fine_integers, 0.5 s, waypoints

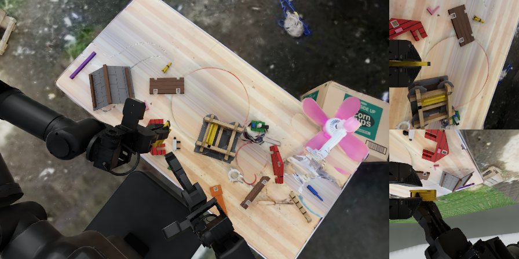R 326 76 239, 30 90 -32, 27 24 93, 20. L 386 157 220, 47 -7 -88, 20 -96 18, 8. Camera 342 -12 985, 14 11 -98, 62 -78 0
32586,7599,23852,6220,24095,17850,2032,38566,15658,22036,29010,3687,7139,797

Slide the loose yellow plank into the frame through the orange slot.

33802,12387,21963,6339,23955,18175,2012,38678,15624,22126,28984,3725,7197,0
